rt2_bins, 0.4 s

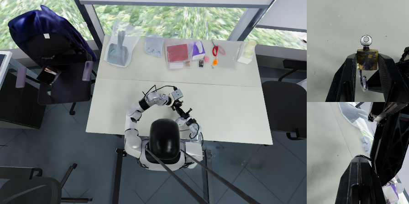R 260 -88 112, 76 64 -7, 41 -40 82, 0. L 283 -106 124, 12 -73 -67, -88 -39 26, 24. Camera -28 51 1042, 32 1 -95, 4 -100 1

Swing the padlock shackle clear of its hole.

0 129 129 128 128 128 128 255 128 128 128 128 128 128 227
